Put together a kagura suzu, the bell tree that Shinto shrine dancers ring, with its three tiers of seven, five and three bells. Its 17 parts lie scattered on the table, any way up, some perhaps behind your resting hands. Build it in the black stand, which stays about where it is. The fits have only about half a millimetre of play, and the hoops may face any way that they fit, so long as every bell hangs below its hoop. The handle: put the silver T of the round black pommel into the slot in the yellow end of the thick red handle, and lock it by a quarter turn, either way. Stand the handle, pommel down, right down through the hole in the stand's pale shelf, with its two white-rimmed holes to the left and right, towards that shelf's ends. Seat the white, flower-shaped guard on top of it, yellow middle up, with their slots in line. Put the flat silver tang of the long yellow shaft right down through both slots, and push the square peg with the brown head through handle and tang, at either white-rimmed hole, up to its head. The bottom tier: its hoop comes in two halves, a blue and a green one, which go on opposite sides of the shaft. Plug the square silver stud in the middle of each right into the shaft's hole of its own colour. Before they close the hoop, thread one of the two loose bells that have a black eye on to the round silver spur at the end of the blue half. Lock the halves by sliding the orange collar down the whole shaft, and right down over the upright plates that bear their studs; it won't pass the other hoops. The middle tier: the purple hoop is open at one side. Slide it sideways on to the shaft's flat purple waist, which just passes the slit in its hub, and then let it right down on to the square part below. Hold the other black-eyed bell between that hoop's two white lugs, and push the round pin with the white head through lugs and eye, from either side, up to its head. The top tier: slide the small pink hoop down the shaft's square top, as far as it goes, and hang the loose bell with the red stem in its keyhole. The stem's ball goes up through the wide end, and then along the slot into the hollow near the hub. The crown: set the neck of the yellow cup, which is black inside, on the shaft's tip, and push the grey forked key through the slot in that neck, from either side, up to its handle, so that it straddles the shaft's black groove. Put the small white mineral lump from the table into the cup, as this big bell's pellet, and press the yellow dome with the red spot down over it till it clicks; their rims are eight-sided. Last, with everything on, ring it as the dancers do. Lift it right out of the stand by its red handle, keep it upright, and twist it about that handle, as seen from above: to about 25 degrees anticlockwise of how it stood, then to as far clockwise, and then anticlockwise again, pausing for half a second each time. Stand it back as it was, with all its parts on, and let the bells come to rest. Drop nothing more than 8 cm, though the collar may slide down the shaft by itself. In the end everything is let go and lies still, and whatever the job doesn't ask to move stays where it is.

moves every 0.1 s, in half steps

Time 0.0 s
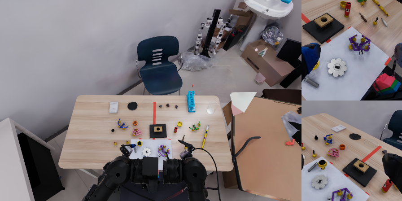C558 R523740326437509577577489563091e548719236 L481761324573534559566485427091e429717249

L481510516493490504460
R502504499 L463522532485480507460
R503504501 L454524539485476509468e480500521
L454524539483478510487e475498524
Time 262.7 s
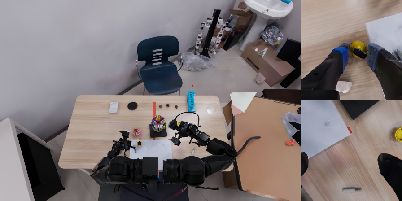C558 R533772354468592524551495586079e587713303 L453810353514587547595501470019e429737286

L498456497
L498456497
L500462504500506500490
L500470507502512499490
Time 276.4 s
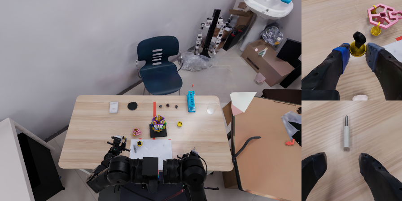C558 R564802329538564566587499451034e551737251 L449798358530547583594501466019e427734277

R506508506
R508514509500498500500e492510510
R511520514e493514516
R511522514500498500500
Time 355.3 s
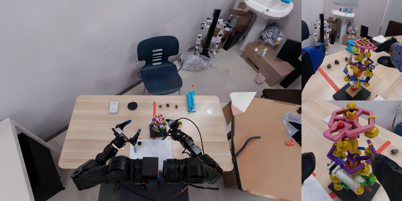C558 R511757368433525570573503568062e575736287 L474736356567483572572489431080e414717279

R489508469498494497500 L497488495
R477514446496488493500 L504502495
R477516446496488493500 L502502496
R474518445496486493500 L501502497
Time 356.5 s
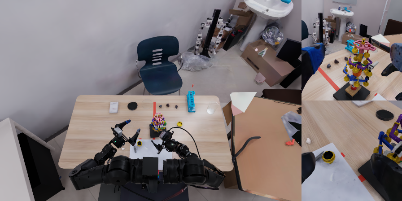C558 R498766347424536554557498582062e576736283 L474735355568484572571488431080e413714279

R455552471495482491500e468526505
R456560485493484492500
R461568489492482491500
R473542498497488495500
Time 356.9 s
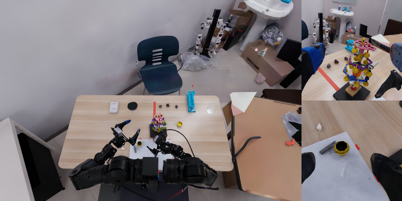C558 R491777343421543544548499588062e570740285 L474735355568484572571488431080e413714279

R485524502499494498500
R489512502
R491510501499496498500
R479532503498490497500
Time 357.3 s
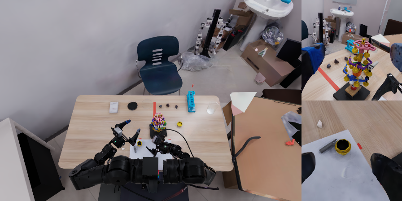C558 R489781344420545540544499590062e567742288 L474735355568484572571488431080e413714279

R469550507497488495500
R475542505497490495500
R480534505498492497500
R481534507498492497500
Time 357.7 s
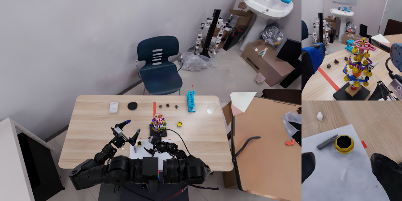C558 R484789345420549534539499592062e562744292 L474735355568484572571488431080e413714279

R481534504498494497500
R484526505499494498500
R488516503
R489512502
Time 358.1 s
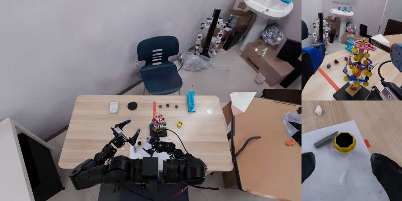C558 R482794346419550532536499593062e558745295 L474735355568484572571488431080e413714279

R489512502
R489514502
R490512503
R490512503
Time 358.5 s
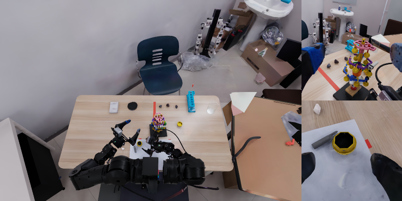C558 R481797346419550531536499593062e556745296 L474735355568484572571488431080e413714279

R491510501
R493506500
R496500500
hold
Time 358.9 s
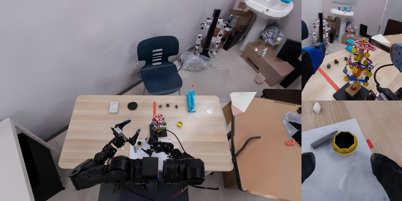C558 R480798346419550531535499593062e555746297 L474735355568484572571488431080e413714279

hold
hold
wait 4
R498502501
R497502502
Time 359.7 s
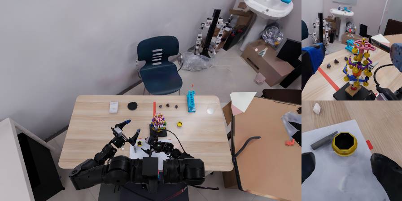C558 R480798347419550531535499594062e554746297 L474735355568484572571488431080e413714279

R496502500
R497502499
R494508501
R490514503
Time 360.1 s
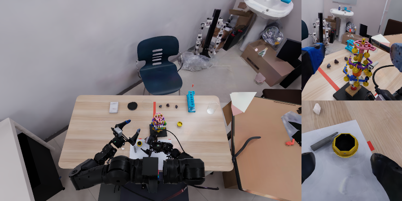C558 R478799347419550531535499594062e553746298 L474735355568484572571488431080e413714279

R484520508
R482520509
R485518509501500497500
R492510507
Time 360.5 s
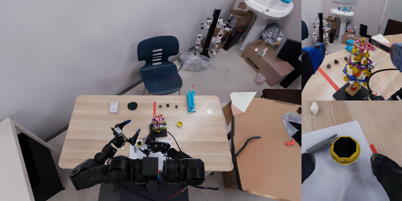C558 R475802348419550530535499594062e548746300 L474735355568484572571488431080e413714279

R494508506
R490508506
R487508505
R487506505
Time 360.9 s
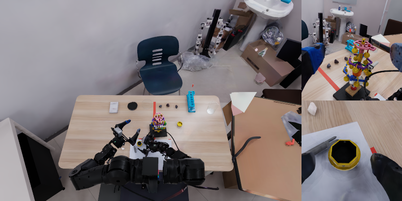C558 R473804348419550530535499594062e545746302 L474735355568484572571488431080e413714279

R490508506
R493506504
R498504504500500500460
R499502503500500500460
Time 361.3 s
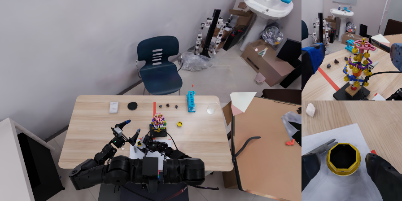C558 R472805349419550530535499594044e543746303 L474735355568484572571488431080e413714279

R501502502500500500460
R500500500500500500462
R500500500500500500462
R500500500500500500462
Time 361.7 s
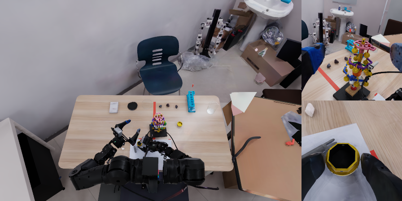C558 R472805349419550531535499594038e543746303 L474735355568484572571488431080e413714279

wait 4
R501484497
R502468496498500501490
R502454499
R505456497
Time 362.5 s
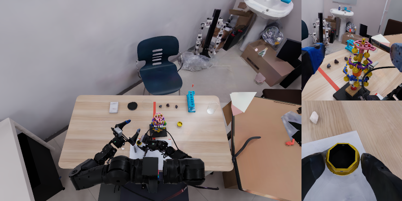C558 R471799349419551530534498594038e547746301 L474735355568484572571488431080e413714279

R514458496502506499490
R525462495505510497490
R548464490510516494490
R563462488515520491490
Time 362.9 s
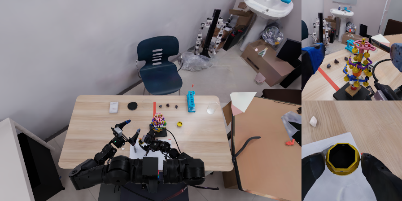C558 R477791349424552539541492591038e555746295 L474735355568484572571488431080e413714279

R561464485514520489490
R554468484513518490490
R552468485512518493490
R540480490509512495490
